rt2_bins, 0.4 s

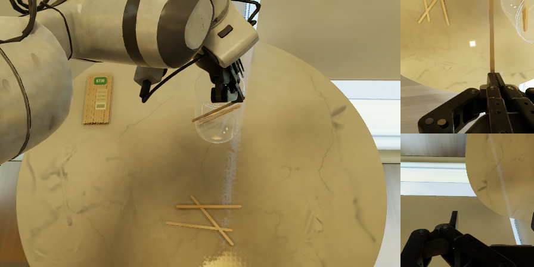R 342 -362 376, 45 1 -89, -1 100 1, 88. L 475 -61 276, -3 -31 -95, 99 -14 2, 4. Camera -3 -2 958, 51 0 -86, 0 -100 0

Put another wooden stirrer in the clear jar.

0 128 128 128 128 128 128 0 156 127 141 101 133 102 255
